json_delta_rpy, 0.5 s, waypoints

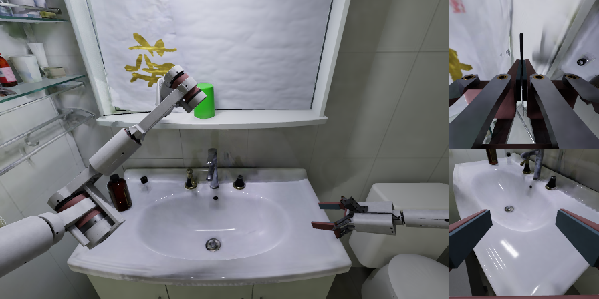R 575 -266 145, 48 74 -47, 84 -54 3, 78. L 836 243 383, 75 39 -53, -56 -7 -83, 2. Base. Head 0 30. Camera 109 0 643, 87 2 -50, 1 -100 -1

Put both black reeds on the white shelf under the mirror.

{"right": {"position": {"x": -0.1, "y": 0.1, "z": 0.7}, "rotation": {"roll": 0.0, "pitch": 0.0, "yaw": 0.1}}, "left": {"position": {"x": 27.9, "y": -8.6, "z": 0.3}, "rotation": {"roll": -0.6, "pitch": -0.1, "yaw": 0.3}, "grip": 0.00}, "base": {"forward": -0.2, "left": 0.0, "turn_left": 0.0}}
